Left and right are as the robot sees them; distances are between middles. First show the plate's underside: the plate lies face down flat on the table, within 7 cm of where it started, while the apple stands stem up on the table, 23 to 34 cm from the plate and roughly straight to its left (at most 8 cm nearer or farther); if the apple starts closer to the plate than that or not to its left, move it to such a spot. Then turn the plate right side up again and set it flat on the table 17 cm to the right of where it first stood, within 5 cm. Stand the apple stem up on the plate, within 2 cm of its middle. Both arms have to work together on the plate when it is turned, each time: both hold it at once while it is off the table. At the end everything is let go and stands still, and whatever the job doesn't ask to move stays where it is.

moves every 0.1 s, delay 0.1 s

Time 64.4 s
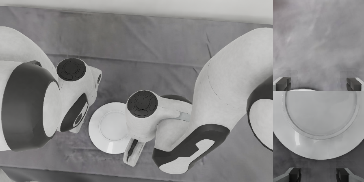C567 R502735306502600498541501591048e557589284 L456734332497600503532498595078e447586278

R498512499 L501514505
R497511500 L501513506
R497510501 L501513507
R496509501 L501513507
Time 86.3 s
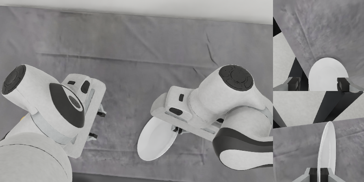C567 R526708306469594489408473528004e626600260 L471696305546589494534488593052e463573219

R515509509512477505500 L473507510505520503506
R515510510512477505500 L473507511505520503500
R518515511510479504500 L472508512505520503505
R521519512509482502500 L471509512505520504500
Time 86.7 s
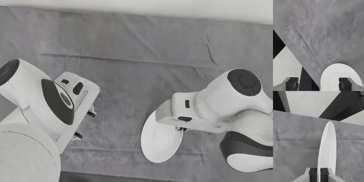C567 R529710308466594494406466502004e630603258 L463697305539591490551487585057e462572223

R526527511506488501500 L471509512506520504506
R529533510503493500500 L471510512506520504505
R530540509501496499500 L470510512506520503505
R528544509501498498506 L470510513505520503500
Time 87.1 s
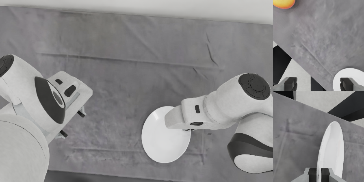C567 R535717309464593495407464489006e633607258 L454699306532594489565487574060e460572226

R523544509 L470510513505520504506
R520542509501499497506 L470510513505520504505e486498526
R514536509 L470510513506520504505
R510532508 L470510513506520504500
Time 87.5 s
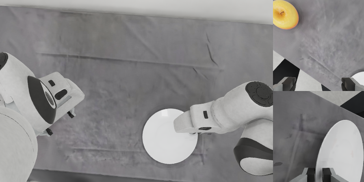C567 R542728310464593495408464488010e635612261 L444700307524596489578488561064e458571229

R507525508500500498506 L471510513506521504506
R505520507 L472510512505521504505
R504514507500501498514 L471511513505521504506
R503510507500501498513 L470511513506520504500
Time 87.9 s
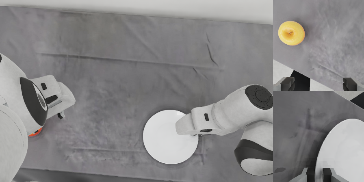C567 R544734310464593495408463487012e636616264 L435702309516598490588490546068e457571232

R503506507500501497517 L470511513506520504505
R504504507500501497506 L469511513506520504500
R506497507500501497505 L469512512505520504506
R508490508500501497500 L469513511505520504505
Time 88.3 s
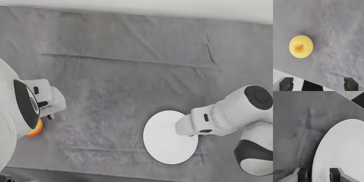C567 R543734310464593494408463487030e636617264 L426703310508599493595494530072e454571236

R516478511500502496500 L469516511505520504505
R524469513500503494500 L469519511506521504500
R536470517500505491500e488461469 L476525510505517502505
R543475518499506488500 L483529508503513501500
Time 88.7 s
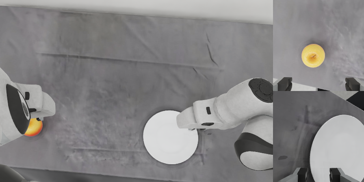C567 R545728314462593496408462489030e637614260 L417706312501600498599499513075e449571240

R544482518498506487500 L489530507502510500500
R535489513498504488500 L494525506502507499500
R530492513499504489500 L498521507501504498500
R527493513499504490500 L500517507501503499500
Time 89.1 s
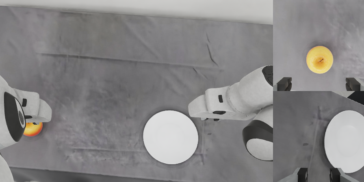C567 R554722320469595498405469495030e635607253 L413711312499600499600501504076e442572246

R526493514498504491500 L500514508
R525493514498504491500 L499513508
R523494512499503492500 L499512508
R520495510499503493500 L499511508
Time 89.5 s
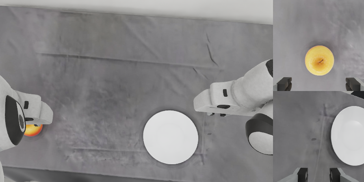C567 R558720323473596499404473499030e633604252 L414714312499600499600501502076e439572248

R518495509499502493500 L499510508
R518496509498502493500 L499510508
R517495509498502493500 L499510508
R517495509499502493500 L499510508
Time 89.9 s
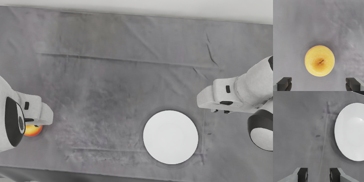C567 R561719325476597499403476501030e632603251 L413715312499600499600502502076e438573249

R515496507499502494500 L500509509
R513497504499501495500 L500508509
R511498503498501495500 L500507508
R510498503498501495500 L499507508
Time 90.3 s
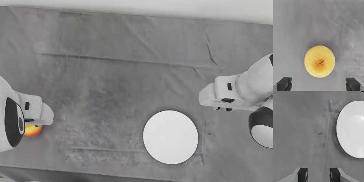C567 R563719326477597500403477502030e632602251 L413716312499600499600501502076e437573250

R510498503499501496500 L499507508
R510498503499501496500 L500507507
R509499503499501496500 L501506505
R506499502499500497500 L501503503
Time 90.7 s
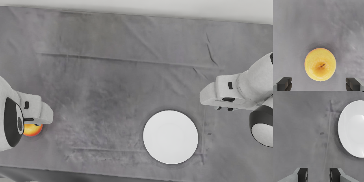C567 R564718326479598499402479503030e631602251 L413717313499600500600501502076e435574251

R503500501
hold
L500498500
L500498499
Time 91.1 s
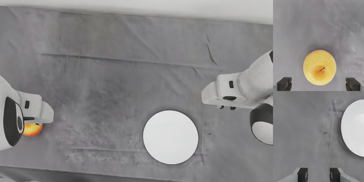C567 R566718327481598499402481503030e630600251 L413718314500600500600500502076e433574253

R498501500 L501498499
R498501500 L501498499
R498501500 L501498499
R498501500 L500498499
L500498499
L500498498
L500498498
L500499498
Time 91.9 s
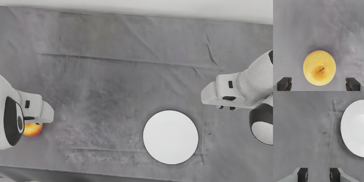C567 R565718327481598498402481503030e630600251 L413718314500600500600500502076e433574252

L500499498
L500500497
L501500497
L501500498
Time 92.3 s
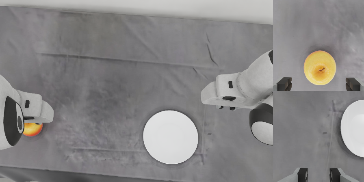C567 R565718327481598498402481503030e630600251 L413717314500600500600500502076e434574252

L500500499
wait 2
L500503500
L501506501
L501513503
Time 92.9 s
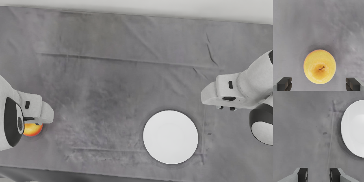C567 R565718327481598498402481503030e630600251 L413717314499600500600501502076e433574252

L502520505
L502527507
L503530508
L502528510501500497500
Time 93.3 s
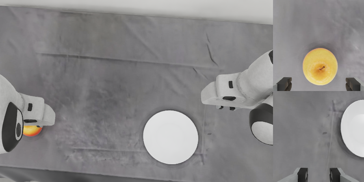C567 R565718327481598498402481503030e631601251 L413720313497600499600503502076e431575254

L501526510501500497500
L500523510
L499520510
L499519510
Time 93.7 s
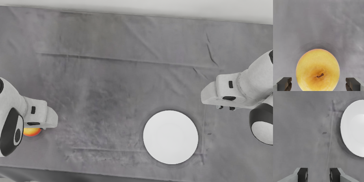C567 R565718327481598498402481503030e631601251 L414726313498600499600502502076e426578260

L499516509
L499516509
L498516508
L498514508
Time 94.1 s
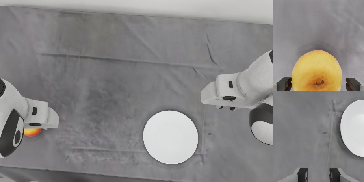C567 R565718327481598498402481503030e631601251 L414728313499600499600501502076e425580263

L498512508
L498510508501500499495
L498508508501500499495
L499508508501500499494
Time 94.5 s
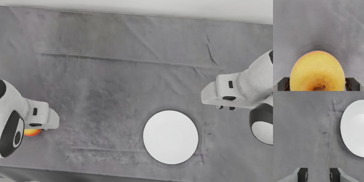C567 R565718327481598498402481503030e631601251 L414730313499600499600501502072e424581264

L499508506500500499494
L499507505500500499495
L499507504500500499494
L500507503500500499494
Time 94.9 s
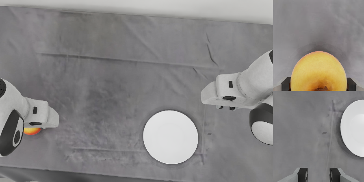C567 R565718327481598498402481503030e631601251 L414730315499600500600501502066e423581265

L500507502500500499495
L500507501499500499495
L500507501499500498507
L500507501
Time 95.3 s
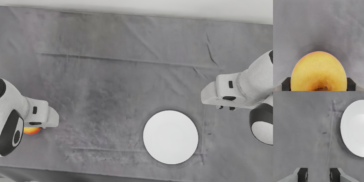C567 R565718327481598498402481503030e631601251 L414730315499600501600501502065e423581265

L500507501
R502499501 L500502501
R503499502 L500497501
R507498504 L501482501
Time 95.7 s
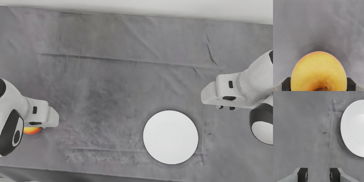C567 R565718327481598498402481503030e631601251 L414730315499600501600501502065e423581265

R510497506 L501467500
R514497508 L511460497
R516496508 L520457492499502502500
R517496508 L527462485498503503500
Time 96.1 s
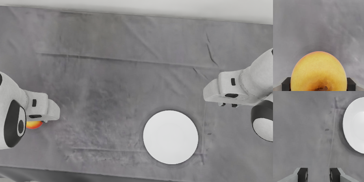C567 R567718329481598499402481502030e631601251 L417724319503600502600497505065e425579260

R517496508 L535473480498503504500
R517495508 L538482478498503504500
R518495509 L540490478498503503500
R514495507 L531494481498501503500
